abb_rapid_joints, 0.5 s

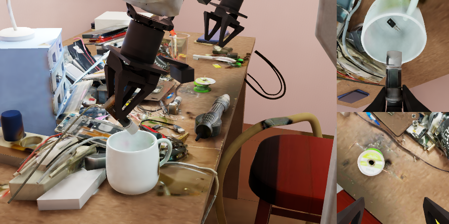R joints -53 -92 89 115 -56 -30 16, 408 -404 122, 31 31 -90, 70 -71 0, 69. L joints 70 55 -102 -124 -44 34 85, 425 190 148, 27 27 -92, -71 71 0, 19. Camera 124 810 439, 30 -87 -40, -94 -33 0
T_ROB_R: MoveAbsJ [-52.8,-91.7,88.9,115.4,-56.3,-29.8,15.9], vmax, fine, tool0;
T_ROB_R: g_MoveTo 69.3;
T_ROB_L: MoveAbsJ [70.2,54.7,-102.4,-124.4,-43.6,33.6,84.8], vmax, fine, tool0;
T_ROB_L: g_MoveTo 19.5;

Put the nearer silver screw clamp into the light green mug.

T_ROB_R: g_MoveTo 70.5;
T_ROB_L: MoveAbsJ [65.9,53.6,-102.8,-122.0,-46.3,34.5,82.1], vmax, fine, tool0;
T_ROB_L: g_MoveTo 6.7;
